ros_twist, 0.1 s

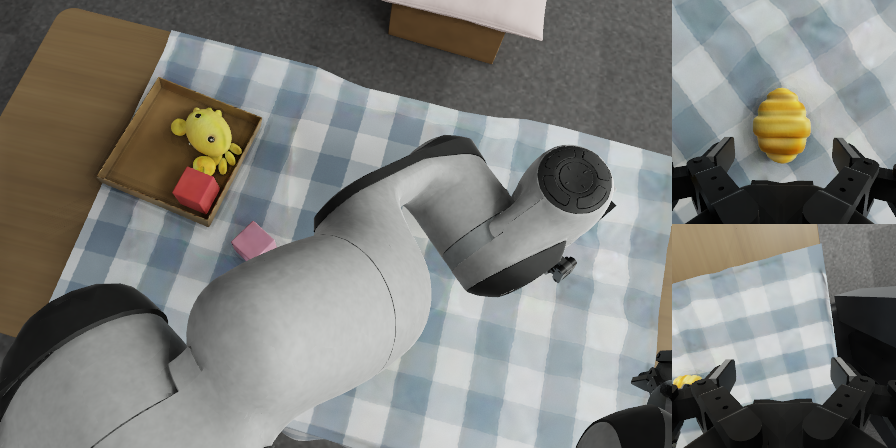R 349 -338 244, 0 0 -100, -97 24 0, 85. L 587 -239 82, 15 -12 -98, -61 -79 0, 85. Camera 267 -35 903, 33 8 -94, 24 -97 0

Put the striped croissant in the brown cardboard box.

right_twist: {linear: {x: 0.000, y: 0.000, z: 0.000}, angular: {x: 0.00, y: 0.00, z: 0.00}}
right_gripper: {position: 0.085}
left_twist: {linear: {x: -0.001, y: 0.004, z: 0.000}, angular: {x: 0.00, y: 0.00, z: 0.00}}
left_gripper: {position: 0.085}
